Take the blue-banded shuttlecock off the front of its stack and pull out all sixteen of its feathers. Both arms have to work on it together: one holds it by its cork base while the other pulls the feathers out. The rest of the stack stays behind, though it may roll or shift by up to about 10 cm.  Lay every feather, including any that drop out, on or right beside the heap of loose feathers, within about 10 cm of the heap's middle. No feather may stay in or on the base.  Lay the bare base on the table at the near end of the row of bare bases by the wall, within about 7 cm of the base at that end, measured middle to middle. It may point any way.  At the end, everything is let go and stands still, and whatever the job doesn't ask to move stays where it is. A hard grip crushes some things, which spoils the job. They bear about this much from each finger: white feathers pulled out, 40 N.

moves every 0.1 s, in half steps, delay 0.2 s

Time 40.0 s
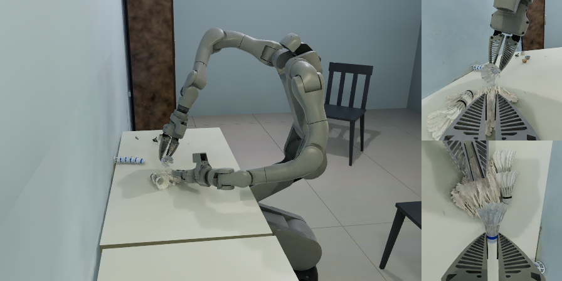C521 R439695705462591483413459472020e501571782 L456697678436526572577520561019e592651610

hold
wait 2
L510482521509496495500
L518464544517492490500
L516476536513494489500
L496492540515492490500
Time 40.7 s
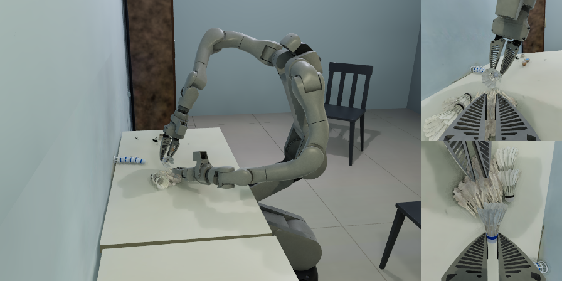C521 R440696706463591484413460472020e501571782 L457693683435523573576514563019e593652612

L477496552519490488500
L481496544515494491500
L475498532506496497500
L466508535
L471510529
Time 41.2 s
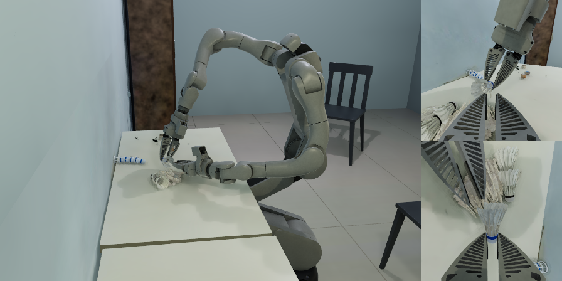C521 R440696706463591484413460472020e501571782 L455692692434520572574502567019e594655617

L478506514
L490504503
L494504499
L498506496498500500487
L498506496498500500487
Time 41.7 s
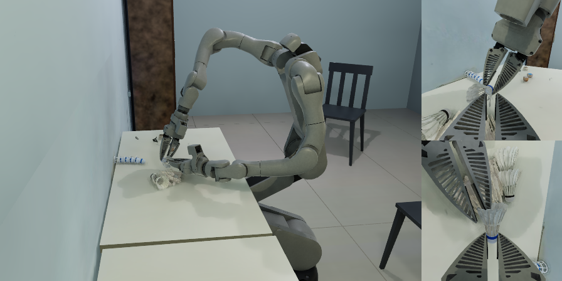C521 R440696706463591484413460472020e501571782 L450692697433519572574501568019e590656620

L503504494
L505500490
L514498479
L524494466
L537492454
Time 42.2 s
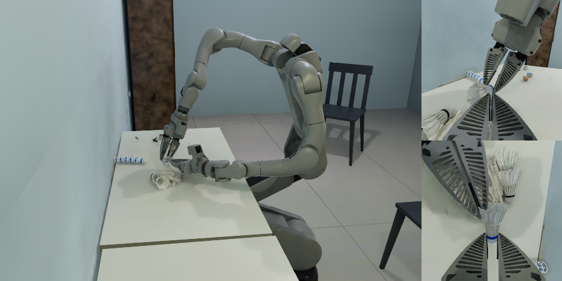C521 R440696706463591484413460472020e501571782 L451692696433520572574502568003e591656619

L546490444
L532496463
L533496469
L536490462
L532494465
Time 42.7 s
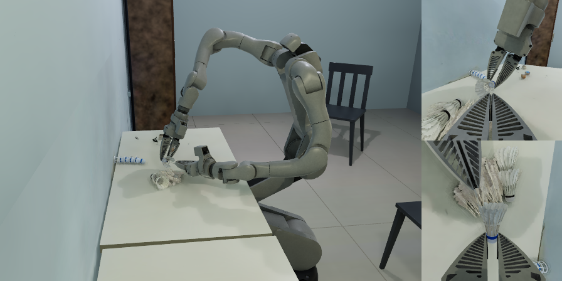C521 R440696706463591484413460472020e501571782 L458690686433520572573502568002e599654615

R500500500495504512490 L518510482498500498500
R500500500490506523490 L503518486496500498500
R506502499485508529490 L495522487496500498500
R506500497485508529490 L489524491496500498500
R508504499490506517490 L490516495
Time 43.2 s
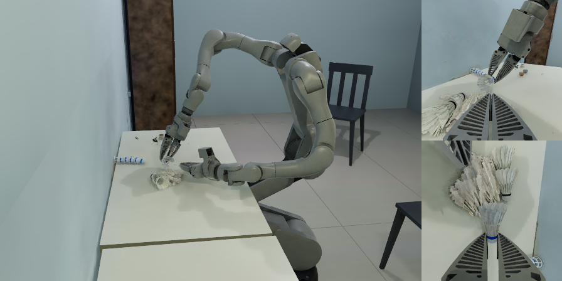C521 R439695706450584480419446478020e502575786 L463691680433522571573502568002e603652613

R508504499490504515490 L492514499
R500498496490506519490 L494514499498500498500
R506502497490506517490 L492514499
R506502497493504513490e509544515 L494512499
R504502498492504515490e510548515 L494512499496500498500
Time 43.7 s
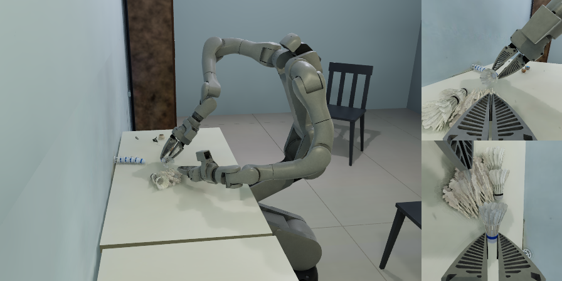C521 R440695706435572476429431487020e504585791 L460695680434524571573501568002e600652613

R502500498490504519490 L494510499
R504502496488506521490 L494512497
R504502496493504513490 L494512497
R506504497490504515490 L496506500498500500518
R500496496487506525490e534586518 L498500500498500500518
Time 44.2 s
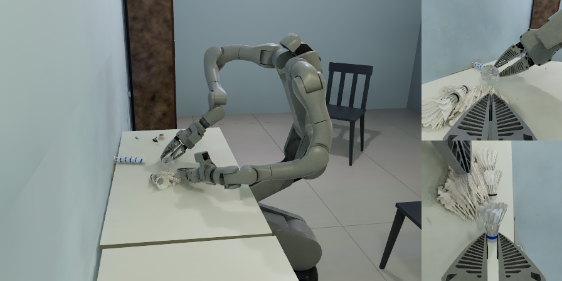C521 R440696707424560475439421495020e507597793 L459697680434525571573501568002e599652613

R504502496490504515490e529570515 L500502498498500500511
R511518509 L500504498
L500504498
R498496498
R498496498
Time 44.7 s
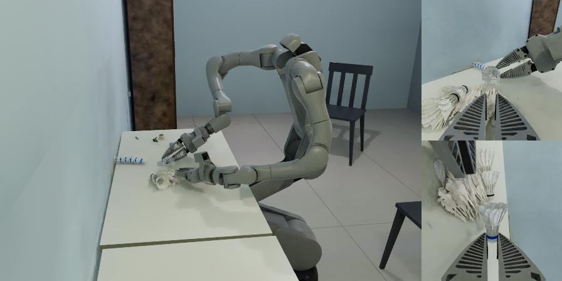C521 R440696706418551474447415500020e510607795 L459697680434526571574502568019e598652613

R498496498
R498496498
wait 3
L498478520507498495500
L498458542511494489500
Re515524510 L500464536511496493500
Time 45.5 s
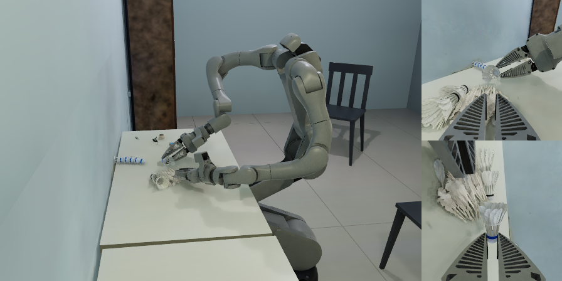C521 R440696706418551474447415501020e511607795 L459697680434526571573501568019e598652613

Re519530512 L489484545511498493500
R509514511 L472494555513496489500
R504504502 L475490544511496493500
L472494533
Re519530510 L468504537
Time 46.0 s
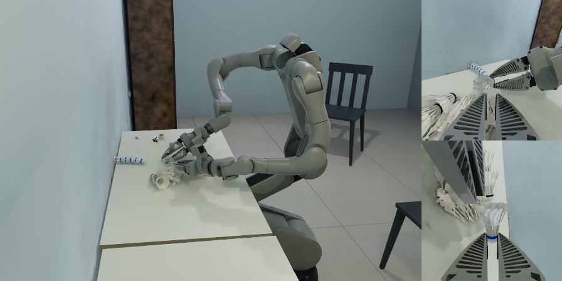C521 R440695706418551474447415501020e513610797 L456693691434526570571490570019e596655617

Re523534512 L471506529
R505512511 L478500518
L489496509
R496496500 L496496504
R496496500 L498496500500500500486
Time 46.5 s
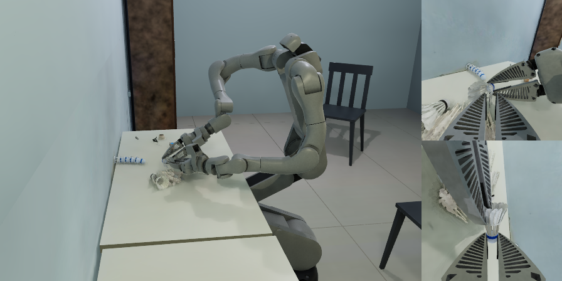C521 R441696706418551474447415501020e515614798 L451693697433525570570488570019e591657620

R496496500 L500496500500500500486
Re514518505 L502496496
Re514520505 L505494494
L516492484
L527490473
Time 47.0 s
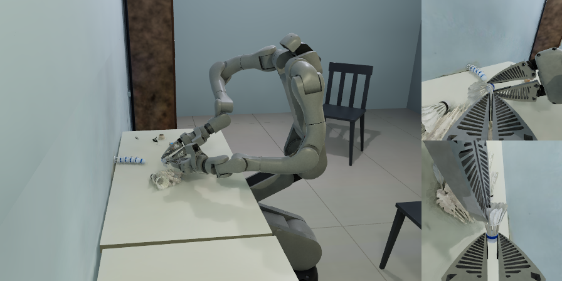C521 R440695706418550473447415501020e516615799 L450693697433525570570489571004e592656620

L538484460
L549484453
Re512516503 L553486449
R498496498e512516503 L551490453
R504504502 L535494471
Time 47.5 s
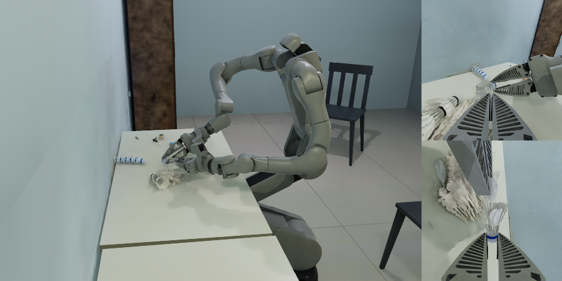C521 R440695706418551474447415501020e517616799 L458689687433525570570490571003e599654616

R500498500497502506490 L516508484
R498496498495504512490 L501516486
R498500498492504515490 L491522487
R500502498492504517490e544558503 L485520490
R502502498495502512490e542552504 L488512497
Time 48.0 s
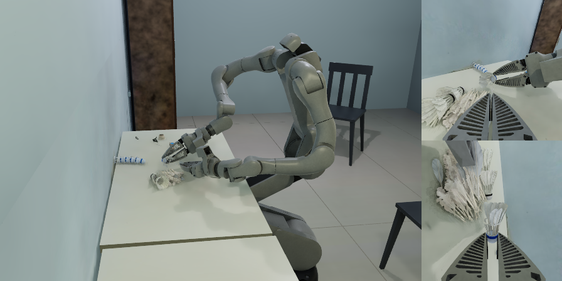C521 R440695707415546474452413503020e520621799 L463691681433526570570489571003e604652614

R509516507497504506490 L490510499
R503510506497504508490 L492510501
R498502504495504510490 L492510501
R498500498495502508490e538536502 L492506501
R498498498495502508490e544542503 L494506501
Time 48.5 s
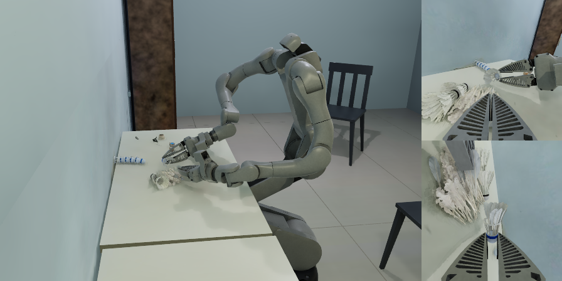C521 R441696707410536474461408509020e528631799 L460695679433525570570488571003e601653614

R509514509497504506490 L494508501498500500500
R507514511497504506490 L494508501
R497502506497504508490 L492506499
R496496500495504512490e543538494 L496504500500500498518
R498496500492504515490e553546491 L498500500500502500518
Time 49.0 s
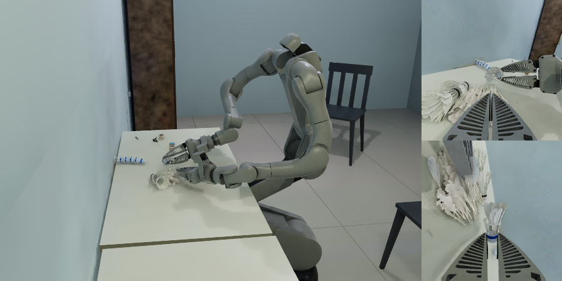C521 R441696707408529475467406512020e535637799 L458697679433526570570489571003e599653614

R512520505496502504490 L500500502502502500511
R508516503
R496496502 L500496502
R496496502 L500496502
R496496504 L500496502
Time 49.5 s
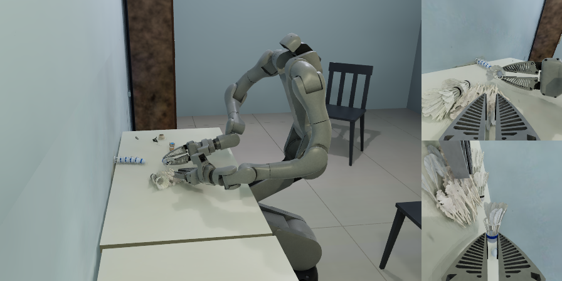C521 R441696706406523475473405516020e540642798 L458698679434526570570489571019e598653614

R496496504
hold
hold
hold
hold
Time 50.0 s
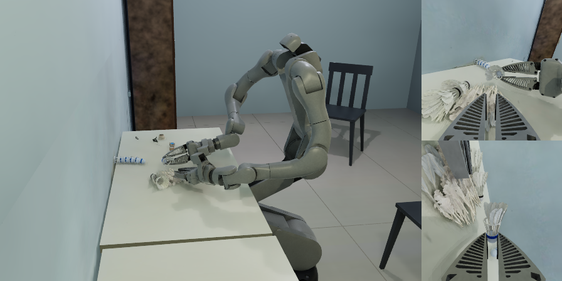C521 R440695706406522475473405516020e540642798 L458697679434526570570488570019e598653614

L501484510505496488500
L504466519510492477500
L504462522513490471500
Re526516499 L502466524513492471500
Re532520499 L493472531513492471500
R512516503 L484474535511490471500
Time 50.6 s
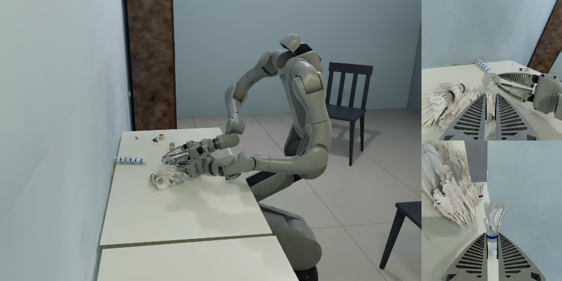C521 R439693706405521475475405517020e541643798 L459690684435531570563470572019e597654616

R504502500 L478488538513490473500
R498494500 L472498539513492473500
R496494500e522514498 L468510541508496483500
R496496500e526516497 L464514540503498494500
R508510503 L473514525
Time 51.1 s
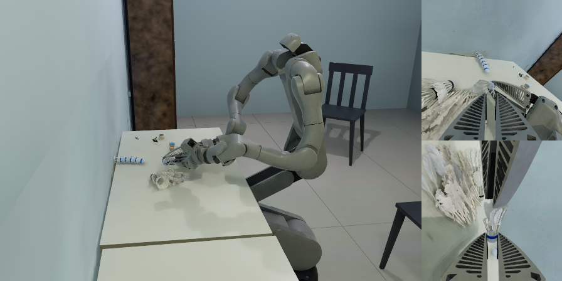C521 R440695706406522475474405516020e544644798 L454688692438538569550452572019e590657622

L481510512
R496496502 L490506501
R496496502 L494504497
L497504494498500500486
L499504492498500500486
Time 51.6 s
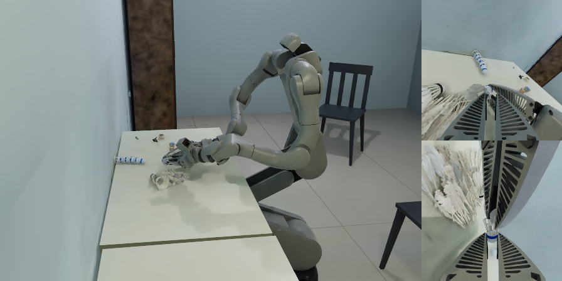C521 R441695706406522475473405516020e547646798 L450690698438538569549450571019e584658625

L501502490
Re514508497 L505500490
Re514510497 L514494477
R504504500 L525492468
L537486456
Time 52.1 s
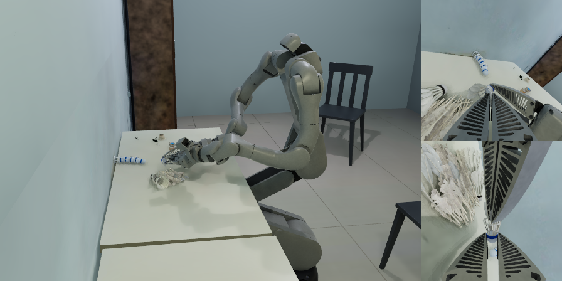C521 R440695706406522475474405516020e548647798 L450689697438538569550450571003e585658625

L546482448
L550482445
L552484445
L534494467
R496498500509494493490 L512520479493504507500
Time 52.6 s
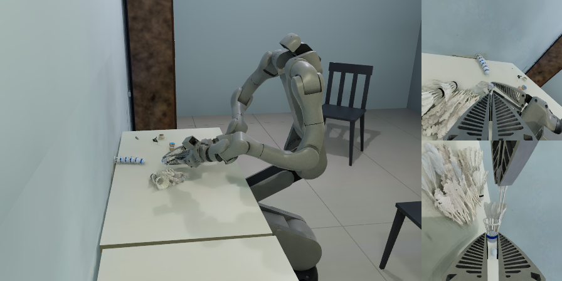C521 R441696706406523475473405516020e548646798 L458683685438537569550450571002e592656619

R496498500516488484490 L498536482488508515500
R488488503520482480490 L490550477484508518500
R483484504520482478490 L486548480484508520500
R479480506523482476490e438424532 L486546482486508521500
R479480504523480476490 L486544484486508521500
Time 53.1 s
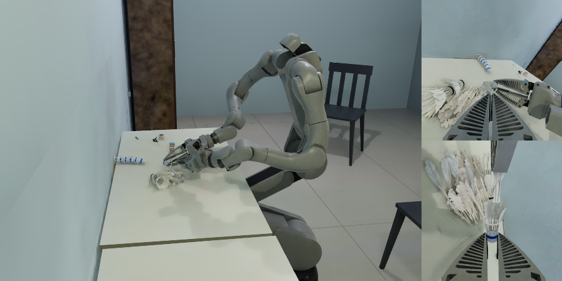C521 R442698705413538470459409503020e541639803 L459688681438535570558461572002e596653614

R479480504522480478490 L485540486486508519500
R478476500520480478490 L485534488486508519500
R476472496520480478490 L489518491491504511518
R478476498522480478490 L497506494498500504518
R480480500523480476490 L498492498493504505511
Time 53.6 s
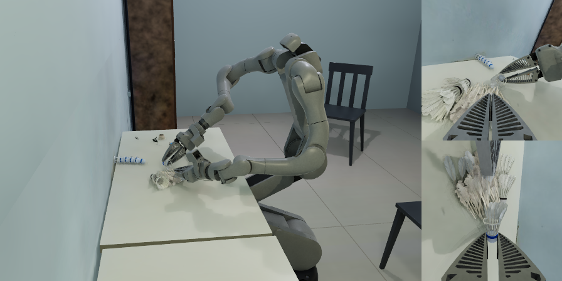C521 R441698706431564466440423477020e527620808 L456697679437532571568479570006e594652612

R482482496521478476490 L498482500487510511500
R483482494521478476490 L496474502482512514500
R484488496523480476490 L496472504482512516500
R486488495523480476490 L495474510484512516500
R490490495521478474490 L493476511484512516500
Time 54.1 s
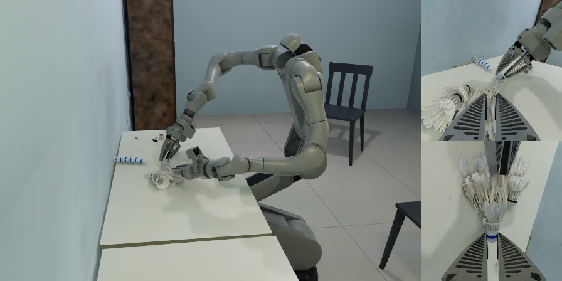C521 R439697707456586472431448450020e514603802 L456693679439533572574492566019e592650609

R490490495521478474490 L491478511482512514500
R490492497523478474490 L489478513482512514500
R491492493521480476490 L489480513484510514500
R491492491516484480490 L489484511487508513500
R493492489512486483490 L491488507489508511500
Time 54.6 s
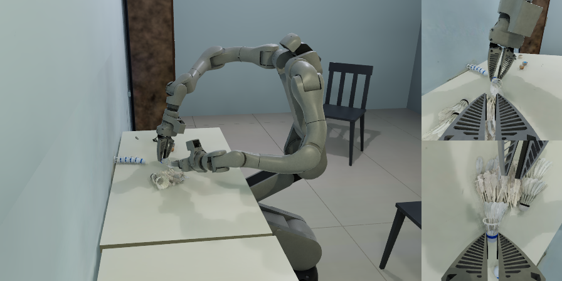C521 R438697708480597484432474432020e505596790 L454688683442535574580508559019e588648606

R497494492507490491490 L494492503493504507500
R499496492505494492490 L496496502495502506500
R502498496507494491490 L496498504493504505500
R501498494507492491490e491490453 L493496505491504505500
R503500492505492490490e491488451 L491494505491504507500
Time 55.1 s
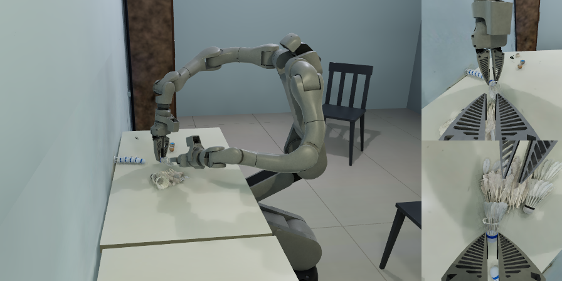C521 R436696708493599493436490424020e500595775 L453685686444536575582518554019e585647605

R494494495507492493490 L493494505493504505500
R494492495504496496490 L496498500496502504500
R501498494 L498502496
R504502496 L498504496
L498504496
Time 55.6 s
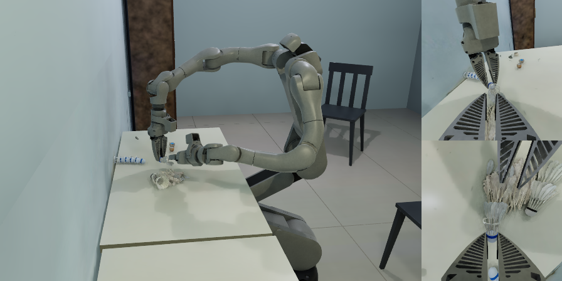C521 R436695707498600496439496421020e499594767 L452684687444536575583522551019e583647605

L498504496
hold
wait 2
L484508518
L468514537498502498500
L459514542
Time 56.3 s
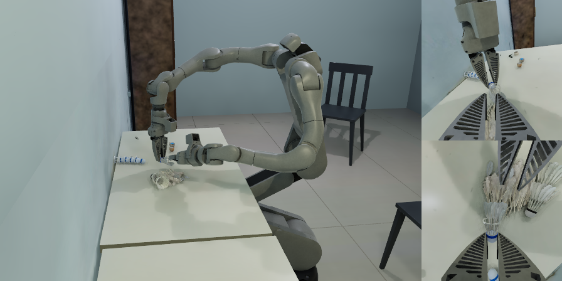C521 R437695707499600496439496421020e499594767 L451685688445538574583523550019e582647606

Re498482502 L456512538
Re496478500 L469508527
R489488493 L480500518
R494494497 L489498507
L496498504
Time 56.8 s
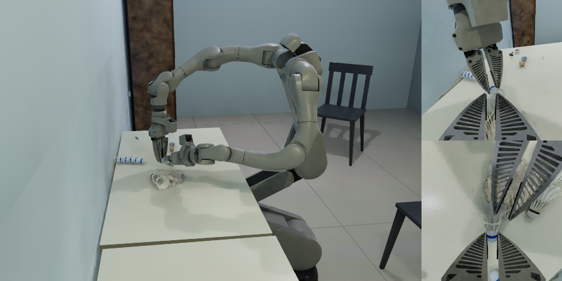C521 R437696707499600497438497421020e499593766 L444689696446539575584522550019e574648609

L498498500500498500486
L500496500500498500486
L502496496
Re498480500 L505498494
Re498478498 L514490481
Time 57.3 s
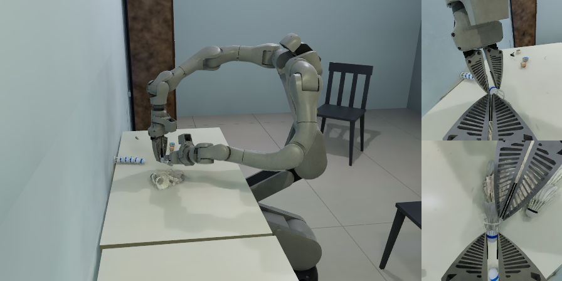C521 R437696707499600497439497421020e499592766 L444689696445539574584523550003e574649610

R496494500 L523482470
L537478458
R502502504 L545478450
R501504506 L531490469
L535492471
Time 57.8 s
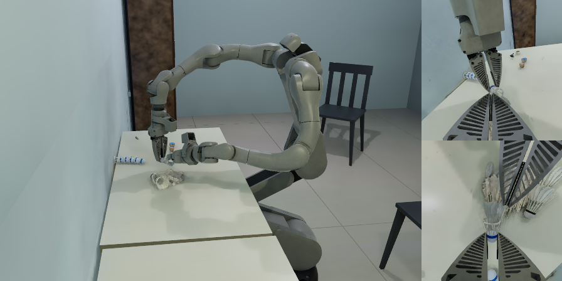C521 R437695706499600496439496421020e498589766 L449684688444538574583523551001e580647606

Re498482498 L543480458
Re498480496 L531488469
R495494493489500509490 L523520492502502498500
R498498498480504514490 L518536498504500498500
R498502516478510518490 L518544500506500499500
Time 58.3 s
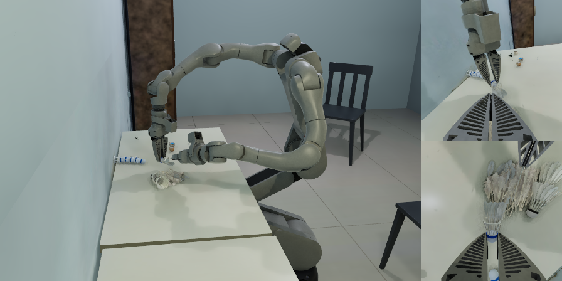C521 R437696706498600495439495421020e499587767 L455681681444538574583523550001e587645602

R498500516478512518490 L514544505506500501500
R500502516485508510490 L506528505
R502504516487506509490 L504524504504498500500
R503506514487508511490 L504524502
R504508517487508511490 L506526505504500498500
